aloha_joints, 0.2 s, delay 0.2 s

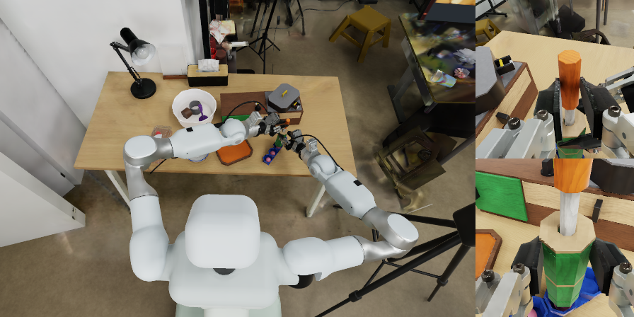R joints 1 16 -48 103 80 -9 2, 633 -240 140, 82 44 -37, 47 -88 -1, 38. L joints -36 -73 74 -82 -94 13 -3, 619 -240 227, 46 -79 -41, -88 -47 -8, 16. Camera -146 -24 1243, 50 -1 -87, 2 -100 2
[-0.624, -1.280, 1.284, -1.433, -1.641, 0.236, -0.044, 0.17, 0.017, 0.283, -0.830, 1.798, 1.404, -0.160, 0.032, 0.39]

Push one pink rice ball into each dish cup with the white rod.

[-0.606, -1.399, 1.282, -1.220, -1.635, 0.243, 0.053, 0.00, 0.046, 0.346, -0.824, 1.635, 1.386, -0.176, -0.076, 0.00]
